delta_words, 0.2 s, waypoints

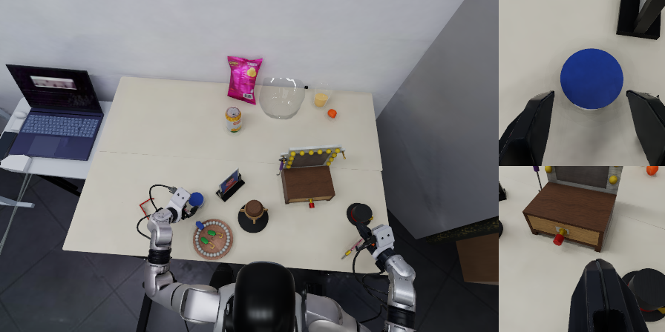R 351 827 164, -37 42 83, 91 0 41, 0. L -203 939 266, 40 72 57, 81 1 -58, 56. Camera 1001, 1 92 40, 100 -1 0

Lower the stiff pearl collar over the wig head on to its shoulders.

R right 0 tipaway 0 L left 3 up 16 near 13 cw 6 tipleft 2 close 21
